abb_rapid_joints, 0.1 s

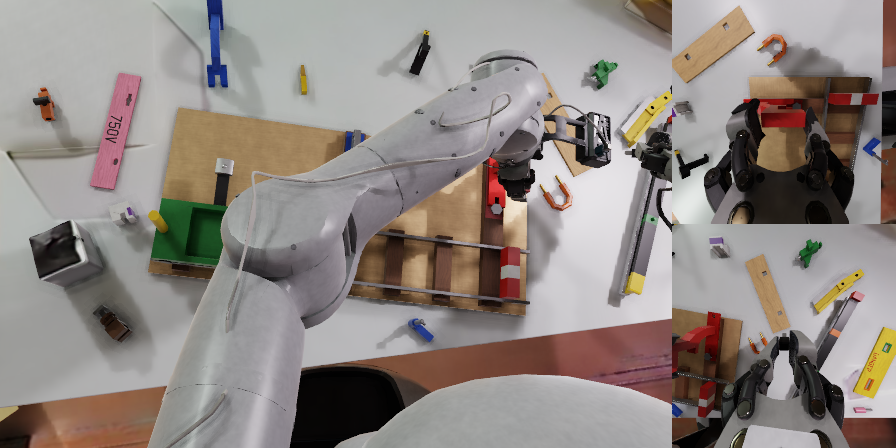R joints -87 -32 87 -108 -34 13 55, 450 -395 141, 60 5 -80, 6 -100 -2, 13. L joints 20 -102 -13 -45 41 -41 -48, 409 -201 114, -6 -50 -86, -99 12 0, 57. Camera 155 195 868, 23 -14 -96, -3 -99 14
T_ROB_R: MoveAbsJ [-86.6,-32.2,87.2,-107.6,-33.8,13.3,54.7], vmax, fine, tool0;
T_ROB_R: g_MoveTo 13.1;
T_ROB_L: MoveAbsJ [20.0,-102.3,-13.4,-45.3,41.1,-40.9,-47.9], vmax, fine, tool0;
T_ROB_L: g_MoveTo 56.7;

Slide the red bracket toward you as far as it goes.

T_ROB_R: g_MoveTo 0.0;
T_ROB_L: MoveAbsJ [20.1,-101.5,-13.0,-46.8,40.7,-40.4,-48.4], vmax, fine, tool0;
T_ROB_L: g_MoveTo 15.7;
